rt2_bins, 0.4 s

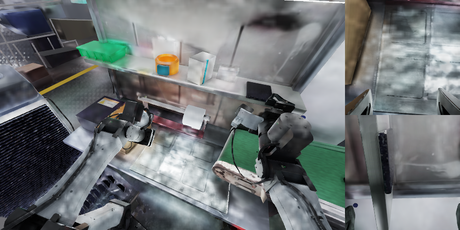R 505 -68 423, 98 18 1, 0 0 100, 97. L 281 318 228, 53 15 -83, 28 -96 0, 63. Camera 26 11 731, 61 39 -69, 55 -84 1

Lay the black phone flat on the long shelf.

1 128 128 128 128 128 128 0 128 128 128 128 128 128 94
